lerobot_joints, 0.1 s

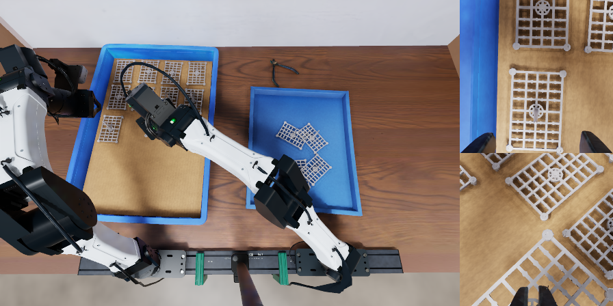R joints 54 141 131 -37 8 9, 398 249 155, 52 46 -72, 67 -74 0, 3. L joints 28 108 96 -57 13 25, 407 414 193, 42 -3 -91, -3 -100 2, 43. Camera 55 28 794, 34 0 -94, 0 -100 0
{"right_j1.pos": 54.1, "right_j2.pos": 140.8, "right_j3.pos": 130.9, "right_j4.pos": -37.3, "right_j5.pos": 7.8, "right_j6.pos": 8.7, "right_grip.pos": 3, "left_j1.pos": 28.0, "left_j2.pos": 107.6, "left_j3.pos": 95.6, "left_j4.pos": -56.7, "left_j5.pos": 12.8, "left_j6.pos": 25.3, "left_grip.pos": 47}

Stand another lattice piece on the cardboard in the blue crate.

{"right_j1.pos": 54.0, "right_j2.pos": 140.0, "right_j3.pos": 123.5, "right_j4.pos": -30.8, "right_j5.pos": 7.7, "right_j6.pos": 9.3, "right_grip.pos": 0, "left_j1.pos": 28.0, "left_j2.pos": 107.6, "left_j3.pos": 95.6, "left_j4.pos": -56.7, "left_j5.pos": 12.8, "left_j6.pos": 25.3, "left_grip.pos": 48}
